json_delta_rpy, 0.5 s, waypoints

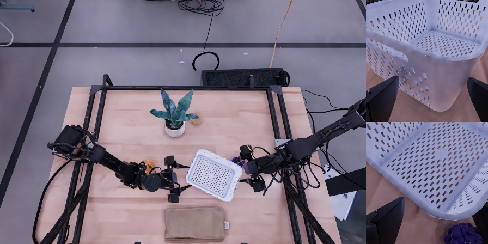R -80 -205 79, -8 69 -72, 96 25 13, 60. L -101 -8 74, 17 -92 -36, -98 -13 -14, 62. Camera -257 4 932, 42 1 -91, 1 -100 -1

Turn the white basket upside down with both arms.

{"right": {"position": {"x": -0.6, "y": 4.5, "z": 57.4}, "rotation": {"roll": 13.5, "pitch": -28.5, "yaw": 0.9}, "grip": 0.70}, "left": {"position": {"x": 0.2, "y": 5.2, "z": 56.5}, "rotation": {"roll": -2.9, "pitch": -32.4, "yaw": -2.2}, "grip": 0.73}}
